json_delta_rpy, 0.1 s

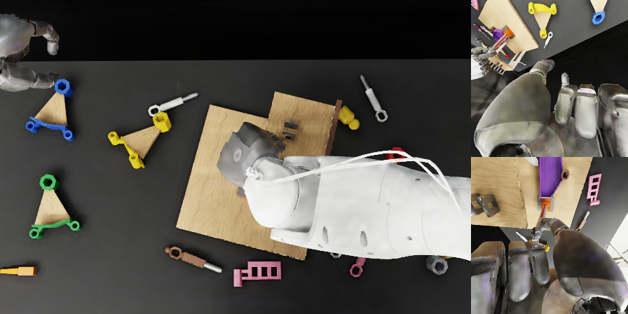R 419 6 171, 15 -24 -96, -82 -57 1, 14, tips -45 -83 193, -43 -104 193, -26 -77 96, -8 -80 90, 10 -86 79. L 565 331 251, 3 -26 -96, 99 12 0, 30, tips -48 76 194, -46 114 194, -25 79 99, -6 81 93, 14 87 84. Camera 260 33 1030, 20 0 -98, 2 -100 0

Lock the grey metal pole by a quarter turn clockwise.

{"right": {"grip": 0.06}, "left": {"grip": 0.33}}
